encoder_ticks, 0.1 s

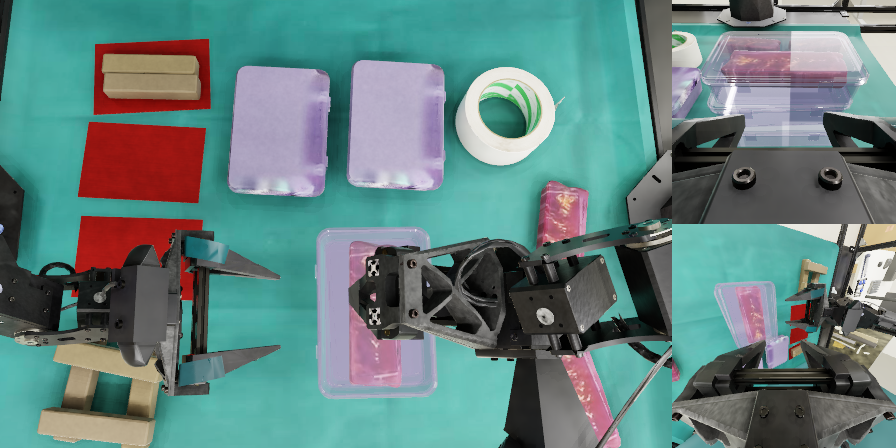R joints 18 -7 17 -15 47 -64, -102 -45 236, 0 57 -82, 0 82 57, 60. L joints -28 5 55 -39 -44 18, -104 63 112, 1 -94 -34, -100 -2 0, 64. Camera -134 10 680, 21 -3 -98, 0 -100 3
2249,1973,2237,1879,2586,1315,60,1727,2102,2678,1609,1543,2257,64

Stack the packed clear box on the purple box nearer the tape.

2268,1924,2350,1847,2530,1366,36,1734,2121,2663,1622,1542,2250,65
